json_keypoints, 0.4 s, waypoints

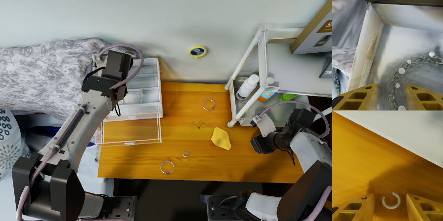R 231 -338 13, 21 10 -97, 44 -90 0, 32. L 400 219 156, 49 40 -77, 34 -90 -26, 26. Camera 68 13 807, 34 0 -94, -1 -100 0
{"right": {"points": [205.5, -350.8, 129.6, 219.3, -314.9, 13.0, 242.0, -361.7, 12.8]}, "left": {"points": [341.7, 170.5, 248.7, 408.3, 198.1, 150.1, 392.7, 239.8, 162.0]}}

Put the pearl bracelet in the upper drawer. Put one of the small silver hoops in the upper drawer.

{"right": {"points": [200.0, -348.6, 121.9, 213.7, -317.5, 5.6, 228.0, -347.5, 4.0]}, "left": {"points": [340.3, 169.6, 239.9, 397.9, 208.4, 141.5, 391.5, 226.6, 147.0]}}
